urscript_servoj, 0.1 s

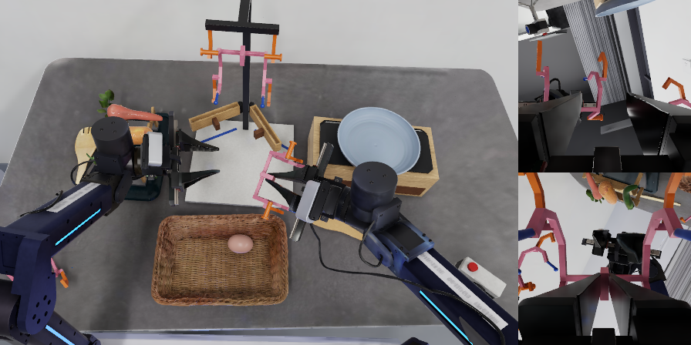R joints 28 70 50 4 -31 -37, 302 -36 281, 46 85 -26, -84 32 -43, 8. L joints -9 98 55 31 75 27, 362 76 236, 11 -99 -6, 97 9 25, 39. Camera -3 5 860, 48 -3 -88, 2 -100 4
servoj([0.4961, 1.2132, 0.8705, 0.0687, -0.5466, -0.6453]) # right
rq_move(232) # right
servoj([-0.1496, 1.7050, 0.9674, 0.5446, 1.3069, 0.4698]) # left
rq_move(140) # left

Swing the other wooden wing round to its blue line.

servoj([0.6068, 1.0826, 0.8054, 0.0517, -0.0712, -0.3711]) # right
rq_move(255) # right
servoj([-0.1629, 1.8104, 1.0436, 0.3557, 1.1078, 0.4661]) # left
rq_move(138) # left
